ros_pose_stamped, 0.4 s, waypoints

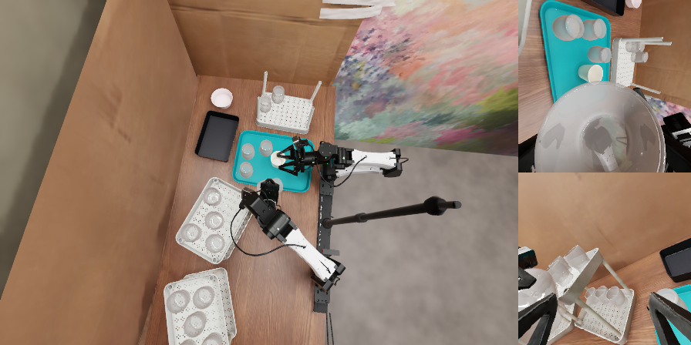R 261 -210 313, 98 19 -5, 13 -80 -59, 82. L 299 -85 338, 3 -73 -69, -2 -69 73, 71. Camera 314 125 1310, 3 -27 -96, -99 -11 0
right_pose: {position: {x: 0.2613, y: -0.2102, z: 0.3134}, orientation: {x: -0.706, y: 0.159, z: -0.632, w: 0.276}}
right_gripper: {position: 0.0818}
left_pose: {position: {x: 0.2991, y: -0.0849, z: 0.3380}, orientation: {x: 0.918, y: -0.003, z: 0.017, w: 0.396}}
left_gripper: {position: 0.0706}

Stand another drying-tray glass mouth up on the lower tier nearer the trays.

right_pose: {position: {x: 0.2821, y: -0.2453, z: 0.3048}, orientation: {x: -0.764, y: 0.158, z: -0.588, w: 0.214}}
right_gripper: {position: 0.0823}
left_pose: {position: {x: 0.2989, y: -0.0712, z: 0.3409}, orientation: {x: 0.934, y: -0.019, z: 0.101, w: 0.343}}
left_gripper: {position: 0.0522}
